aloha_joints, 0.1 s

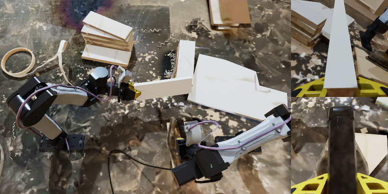R joints 116 89 74 -80 38 108, -17 -133 167, 59 20 -78, 21 -97 -9, 26. L joints -43 94 32 44 46 -18, 200 51 128, 0 -98 -22, -86 -11 50, 16. Camera -179 6 962, 39 1 -92, 1 -100 -1
[-0.752, 1.642, 0.554, 0.769, 0.797, -0.306, 0.17, 2.022, 1.559, 1.289, -1.403, 0.667, 1.881, 0.28]

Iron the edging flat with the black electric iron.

[-0.757, 1.722, 0.620, 0.907, 0.805, -0.629, 0.00, 2.029, 1.574, 1.253, -1.478, 0.665, 1.910, 0.00]
